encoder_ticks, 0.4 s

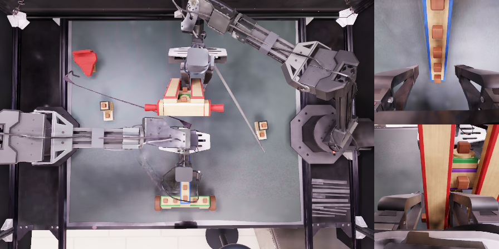R joints -34 38 -32 42 112 -115, 135 -34 176, -77 0 -63, 2 100 -2, 31. L joints -1 27 -5 -3 65 87, -22 -1 60, -5 -1 -100, 0 100 -1, 53. Camera 0 -1 846, 4 -1 -100, -1 -100 1
1660,2477,1678,2527,3317,738,31,2032,2360,1996,2019,2792,3033,53

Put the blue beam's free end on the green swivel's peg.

1662,2469,1679,2542,3319,733,0,2029,2374,2009,2017,2772,3036,53
